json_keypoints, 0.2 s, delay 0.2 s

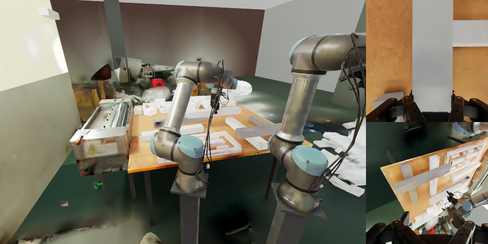R 393 -494 432, 50 61 -61, -35 79 51, 88. L 757 167 110, 0 0 -100, -90 -43 0, 63. Camera -648 123 597, 90 21 -39, 22 -98 -1
{"right": {"points": [333.7, -567.7, 505.5, 412.0, -536.3, 404.7, 374.6, -451.6, 459.3]}, "left": {"points": [756.7, 167.7, 229.8, 719.9, 149.6, 109.7, 794.7, 185.1, 109.9]}}

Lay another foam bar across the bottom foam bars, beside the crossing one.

{"right": {"points": [333.7, -567.6, 505.6, 412.0, -536.3, 404.7, 374.7, -451.5, 459.3]}, "left": {"points": [774.4, -28.6, 222.8, 755.1, -38.0, 102.8, 794.2, -19.4, 102.8]}}
